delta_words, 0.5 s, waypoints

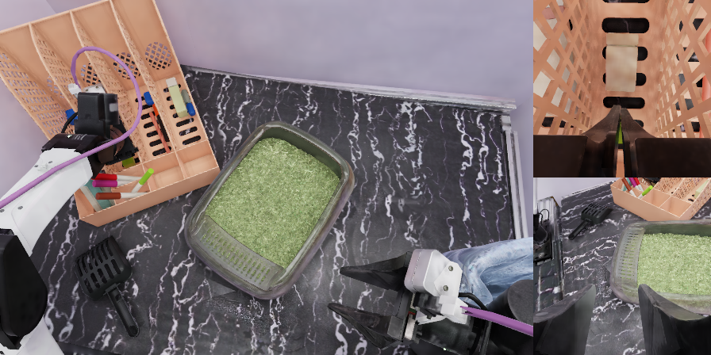R 103 485 9, -90 21 38, 41 16 90, 47. L -339 738 329, -26 81 52, 92 4 40, 0. Camera 775, 0 94 33, 100 0 0

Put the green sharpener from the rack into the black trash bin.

R left 17 up 6 tipaway 6 ccw 8 tipleft 4 close 1 L tipaway 0
